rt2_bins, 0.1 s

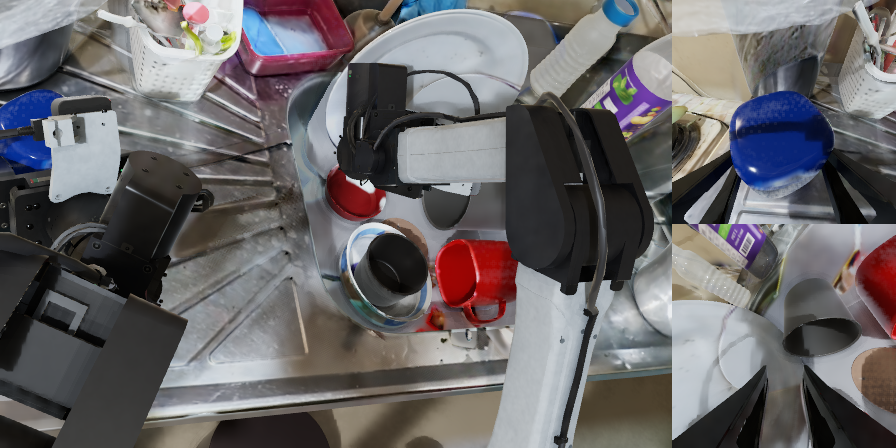R 478 -361 -9, 32 -86 -40, -72 6 -69, 37. L 395 126 68, 88 21 -42, 23 -97 -1, 78. Camera 2 203 695, 42 -45 -79, -21 -89 40

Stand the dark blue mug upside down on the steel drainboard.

0 131 125 127 129 128 130 161 128 128 128 128 128 128 158
